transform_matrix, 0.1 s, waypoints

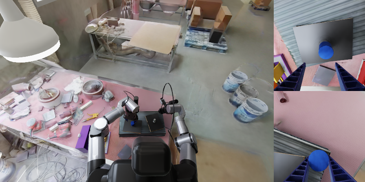R 626 -238 142, 53 23 -82, 39 -92 -1, 36. L 475 67 199, 7 -1 -100, -28 -96 -1, 61. Camera -73 43 1234, 66 -3 -75, -2 -100 2
right matrix: 0.755 0.390 0.527 0.626 0.316 -0.921 0.228 -0.238 0.575 -0.006 -0.818 0.142; gripper: 0.036
left matrix: 0.956 -0.284 0.073 0.475 -0.285 -0.959 -0.009 0.067 0.072 -0.013 -0.997 0.199; gripper: 0.061

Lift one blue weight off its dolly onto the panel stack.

right matrix: 0.754 0.391 0.528 0.626 0.317 -0.920 0.228 -0.238 0.575 -0.004 -0.818 0.141; gripper: 0.029
left matrix: 0.958 -0.277 0.080 0.477 -0.277 -0.961 -0.009 0.060 0.080 -0.013 -0.997 0.201; gripper: 0.062
